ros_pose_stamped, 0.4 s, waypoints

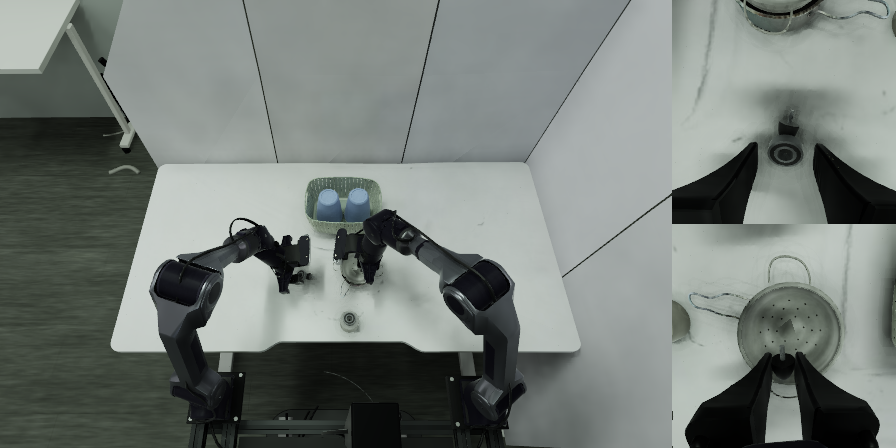R 311 -46 72, 0 11 -99, 100 -8 -1, 19. L 303 128 32, 1 -38 -93, -100 -3 0, 46. Camera -84 10 1015, 48 2 -88, 2 -100 -1
right_pose: {position: {x: 0.3106, y: -0.0463, z: 0.0724}, orientation: {x: -0.732, y: -0.679, z: -0.037, w: 0.041}}
right_gripper: {position: 0.0185}
left_pose: {position: {x: 0.3029, y: 0.1281, z: 0.0322}, orientation: {x: 0.702, y: -0.685, z: 0.139, w: 0.133}}
left_gripper: {position: 0.0458}

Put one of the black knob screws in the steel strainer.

right_pose: {position: {x: 0.3172, y: -0.0345, z: 0.0550}, orientation: {x: -0.732, y: -0.680, z: -0.031, w: 0.032}}
right_gripper: {position: 0.0000}
left_pose: {position: {x: 0.3009, y: 0.1328, z: 0.0202}, orientation: {x: 0.706, y: -0.680, z: 0.142, w: 0.138}}
left_gripper: {position: 0.0465}
